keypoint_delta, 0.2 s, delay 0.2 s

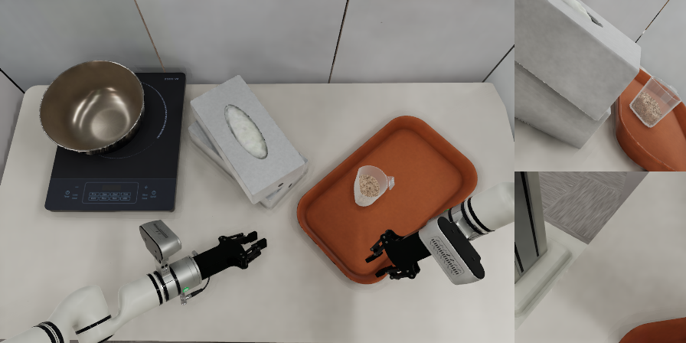R 206 768 116, -54 81 -22, -54 -14 83, 26. L -27 798 167, 81 37 46, 59 -56 -58, 26. Camera 858, -3 93 37, 100 3 0

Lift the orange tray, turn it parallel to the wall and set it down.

R578488513526529593525508572 L535470515472556504467559468
